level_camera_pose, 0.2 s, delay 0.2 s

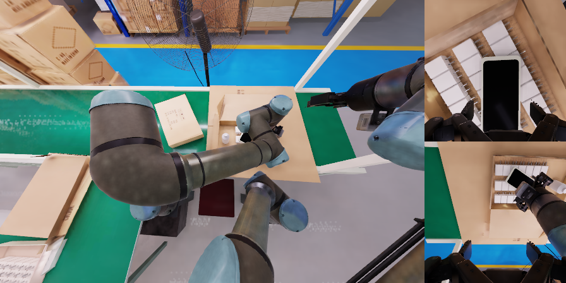R 370 354 274, 0 87 48, -100 -1 4, 87. L 233 664 281, 0 100 0, -53 0 -85, 88. Camera 776, -3 93 37, 100 4 0
R592588319500587548400499504087 L558666320500600500447500415088

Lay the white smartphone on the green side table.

L558676320500600500447500415088
